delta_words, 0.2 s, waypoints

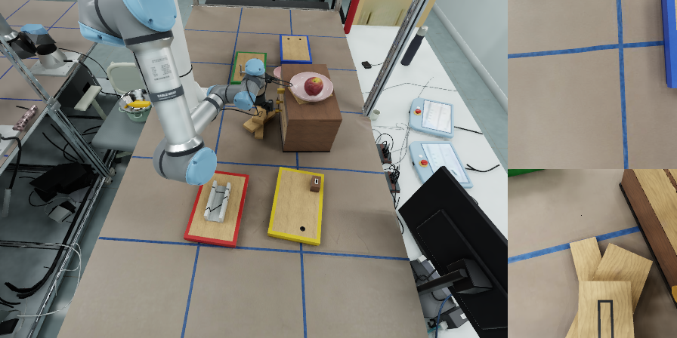R 36 904 984, 8 97 24, 95 0 -32, 88. L 147 774 1955, -4 99 10, -13 10 -99, 88. Camera 1006, 1 82 57, 100 -1 0

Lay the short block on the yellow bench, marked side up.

R right 5 down 10 away 10 tipaway 0
